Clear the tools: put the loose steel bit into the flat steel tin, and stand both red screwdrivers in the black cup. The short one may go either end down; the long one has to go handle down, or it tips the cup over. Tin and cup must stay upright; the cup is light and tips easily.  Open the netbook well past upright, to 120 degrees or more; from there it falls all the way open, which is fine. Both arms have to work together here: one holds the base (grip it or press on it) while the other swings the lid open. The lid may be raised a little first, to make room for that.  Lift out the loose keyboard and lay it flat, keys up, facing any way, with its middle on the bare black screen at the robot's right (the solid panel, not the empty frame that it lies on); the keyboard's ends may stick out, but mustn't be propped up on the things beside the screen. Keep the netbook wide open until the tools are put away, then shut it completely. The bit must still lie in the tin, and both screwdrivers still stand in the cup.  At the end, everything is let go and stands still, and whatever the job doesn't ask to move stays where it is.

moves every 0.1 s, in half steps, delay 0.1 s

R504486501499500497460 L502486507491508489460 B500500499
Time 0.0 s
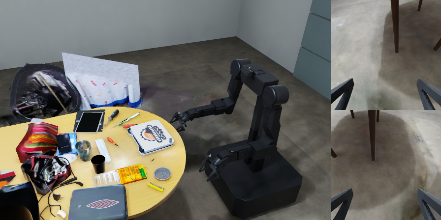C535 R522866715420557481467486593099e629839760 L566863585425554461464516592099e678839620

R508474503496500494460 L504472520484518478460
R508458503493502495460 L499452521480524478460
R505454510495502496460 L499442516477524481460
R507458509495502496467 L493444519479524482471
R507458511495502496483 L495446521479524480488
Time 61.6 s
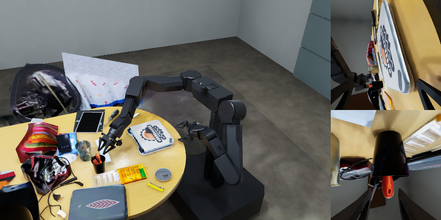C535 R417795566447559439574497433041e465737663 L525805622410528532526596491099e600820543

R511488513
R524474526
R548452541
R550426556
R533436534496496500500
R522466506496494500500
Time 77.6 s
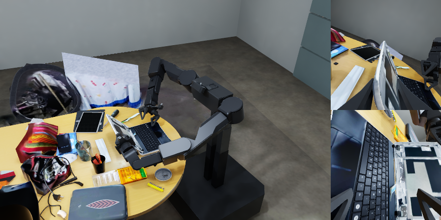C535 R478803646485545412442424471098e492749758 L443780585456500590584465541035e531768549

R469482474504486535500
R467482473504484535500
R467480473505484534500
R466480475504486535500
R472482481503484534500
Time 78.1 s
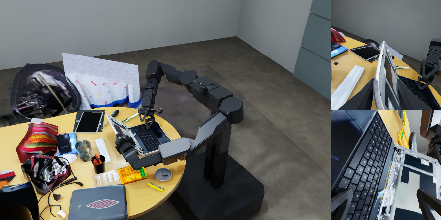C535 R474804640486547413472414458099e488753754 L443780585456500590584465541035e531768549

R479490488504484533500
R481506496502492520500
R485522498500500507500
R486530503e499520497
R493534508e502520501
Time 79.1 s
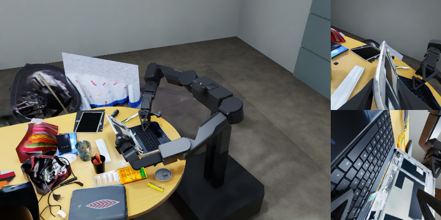C535 R472806638489543410493410458098e486756752 L443780585456500590584465541035e531768549

R465518551509508501500
R468518546509508501500
R469518544508508502500
R473510537508508502500
R475500534507508500500
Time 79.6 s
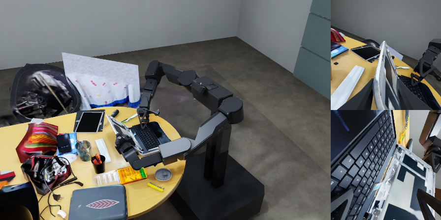C535 R469806643489543410493410457098e489753755 L443780585456500590584465541035e531768549

R478484533507506500500
R474466536506506501500
R462466547497506505500
R456468550486506508500
R450490556491508506500
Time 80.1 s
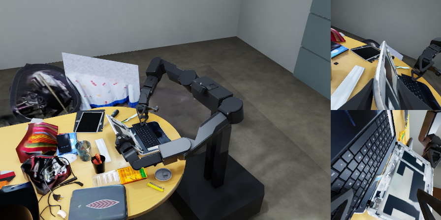C535 R467802649489542410492409459098e493749759 L443780585456500590584465541035e531768549

R464506544501506503500
R473508537502506501500
R477504535496504502500
R475510538499506502500
R474512536501506503500
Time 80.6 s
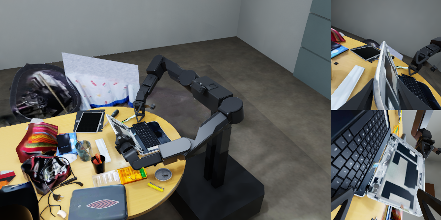C535 R461801656487536408493407465098e496746761 L443780585456500590584465541035e531768549

R478504529
R480506530501504503500
R481504528
R480508530502504501500
R482504526
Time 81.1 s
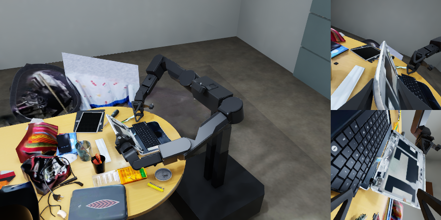C535 R459802659487533406494406468099e497745761 L443780585456500590584465541035e531768549

R484504523503506502500
R490500517
R492498514
R492498514
R492498514
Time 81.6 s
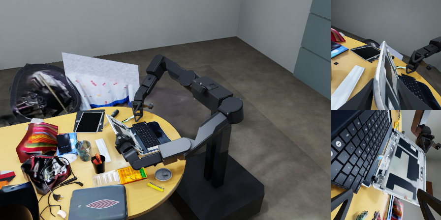C535 R458803661487533407493406467099e497745762 L443780585456500590584465541035e531768549

R494498510
R494500506
R496500502
hold
hold
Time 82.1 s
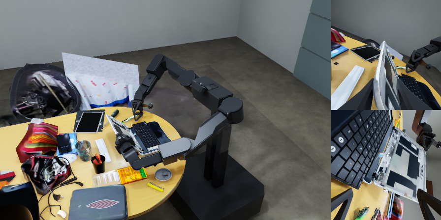C535 R457803662485534407494406467099e498744762 L443780585456500590584465541035e531768549

hold
R502508504500502500500
R506516506499504502500
R509528505
R508530502
R503526499
R503528495
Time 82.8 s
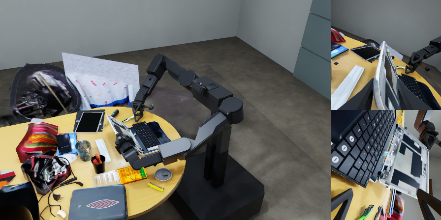C535 R457806664482534408494406467099e497745762 L443780585456500590584465541035e531768549

R509524489
R517526487
R533524485501498494500
R548524478502496492500
R557524476501494491500
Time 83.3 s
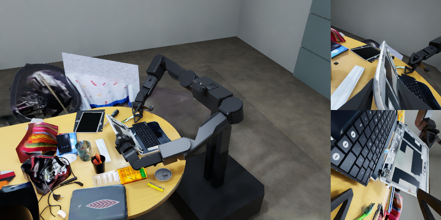C535 R457807664479532408496405468098e497745761 L443780585456500590584465541035e531768549

R559520475501494491500
R541498475498494496500
R538492476496492495500
R528488489493494500480
R524484496489494507480
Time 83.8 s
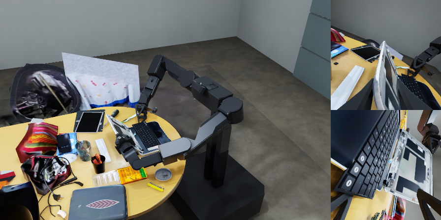C535 R463809662481534408494406467094e497746761 L443780585456500590584465541035e531768549

R522484499490494508468
R516484505492496509480
R514480504489496510470
R515486502490498508482
R510492499493498508471
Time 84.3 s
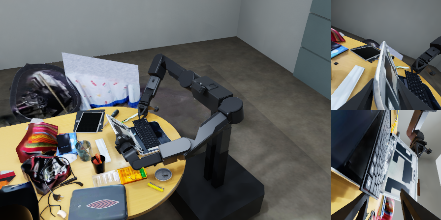C535 R466805662481523405505403476042e497745762 L443780585456500590584465541035e531768549

R510494499494498506481
R507498497495498504473
R505504499498498499483
R503502499500498500495
hold
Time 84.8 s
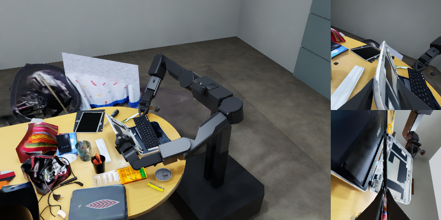C535 R467803663480519404509403479005e498744762 L443780585456500590584465541035e531768549

R502502497
R502500497
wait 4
R495458516
R488416532
R485424528
R495448501493502508495
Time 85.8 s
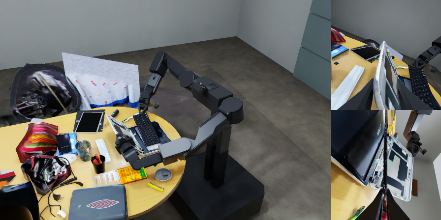C535 R465799668481522404508403476005e501740764 L443780585456500590584465541035e531768549

R508482484493498500495
R508484484494498499496
R507486485
R507484485
R503486488
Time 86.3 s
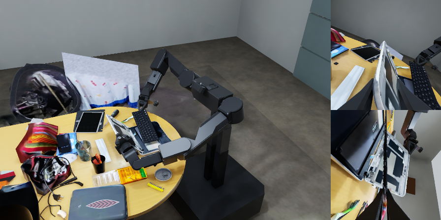C535 R465796668480521404508403477005e503737765 L443780585456500590584465541035e531768549

R500490493
R499494497
R498494499
R498496499
hold
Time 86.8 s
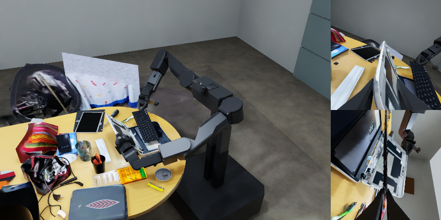C535 R466794667481520404508403478005e503737765 L443780585456500590584465541035e531768549

hold
hold
R492492528500504500496
R485486556500508500496
R476490582506512501496
R480506565510510499496
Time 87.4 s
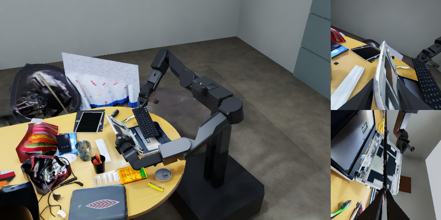C535 R465789671480515403509402483005e505734766 L443780585456500590584465541035e531768549

R480514565508512498496
R481514575505512499496
R474518594508514498496
R476522574509512496496
R481522570511512497496
